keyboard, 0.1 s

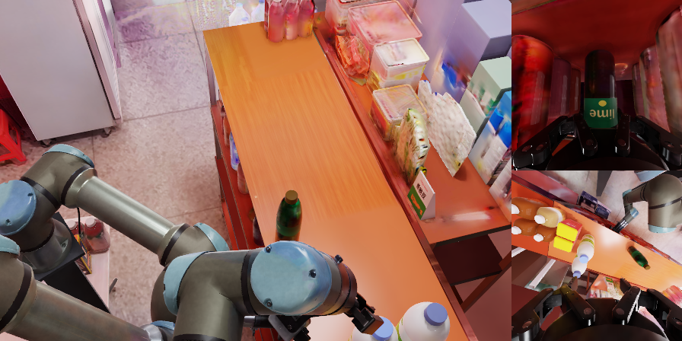R 148 734 302, 37 87 31, -62 -2 78, 88. L 157 1409 500, 97 23 4, -4 0 100, 62. Camera 1539, 0 80 59, 100 0 0

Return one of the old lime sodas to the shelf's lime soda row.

L> d2 f2 w2 q1 x39
